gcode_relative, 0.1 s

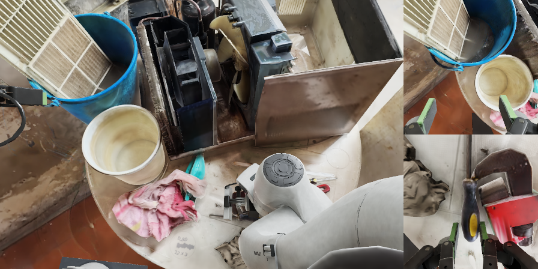R 227 -147 27, -10 -6 -99, 99 6 -10, 35. L 352 368 400, 48 1 -88, 2 -100 0, 91. Camera 100 -28 844, 41 9 -91, 10 -99 -6

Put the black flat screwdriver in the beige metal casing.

T1 G91 G1 X0.0 Y0.0 Z0.0 A0.0 B0.0 C0.0 S30.9
